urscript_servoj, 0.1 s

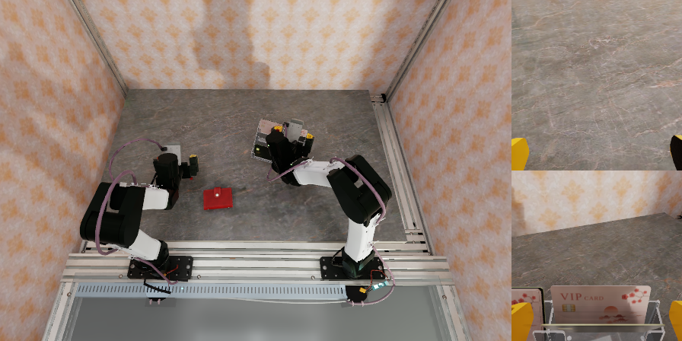R joints 38 108 57 24 54 22, 441 -132 131, 91 -32 -27, -32 -95 2, 93. L joints -4 87 22 37 -11 -5, 372 289 64, 88 9 -47, 8 -100 -3, 93. Camera -165 1 938, 49 0 -87, 1 -100 0
servoj([0.6583, 1.8841, 0.9922, 0.4154, 0.9418, 0.3770]) # right
rq_move(1) # right
servoj([-0.0682, 1.5155, 0.3771, 0.6507, -0.1979, -0.0874]) # left
rq_move(0) # left

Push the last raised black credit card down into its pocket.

servoj([0.6562, 1.9006, 0.9757, 0.4501, 0.9372, 0.3763]) # right
